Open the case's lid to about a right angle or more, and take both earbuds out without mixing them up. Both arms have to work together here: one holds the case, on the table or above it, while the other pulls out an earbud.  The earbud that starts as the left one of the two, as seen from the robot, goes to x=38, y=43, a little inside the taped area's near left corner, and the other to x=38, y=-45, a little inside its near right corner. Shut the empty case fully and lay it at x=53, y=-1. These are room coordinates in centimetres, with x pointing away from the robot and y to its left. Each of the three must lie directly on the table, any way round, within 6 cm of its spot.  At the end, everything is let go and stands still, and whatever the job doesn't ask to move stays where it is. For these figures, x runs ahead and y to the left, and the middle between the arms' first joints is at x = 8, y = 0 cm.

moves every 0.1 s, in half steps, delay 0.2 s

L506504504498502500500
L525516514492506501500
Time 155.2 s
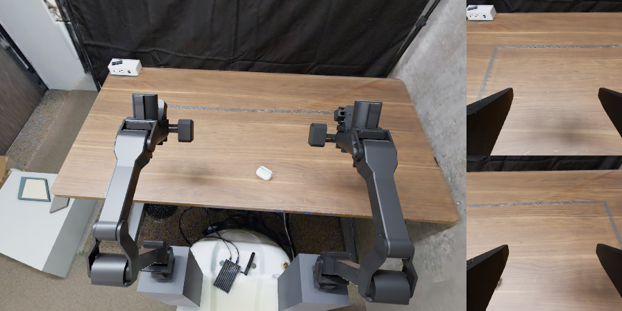C557 R575656371504564576600501494087 L450658381503565576600503493087

L554532526486514499500
L583548533480520500500
L607564536474524500500
L629578532470528502500
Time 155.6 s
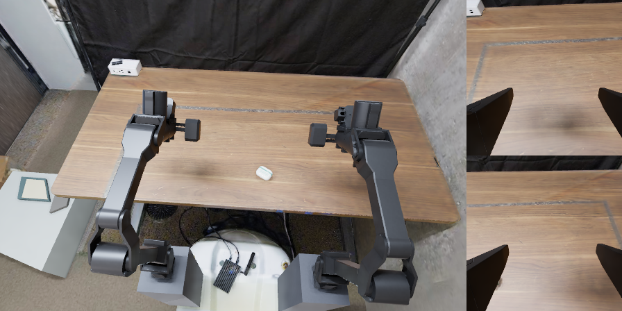C557 R575656371504564576600501494087 L460664385509572569599503484087

L644594523466530507500
L655606506467532511500
L660612489467532513500
L654616472469530515500
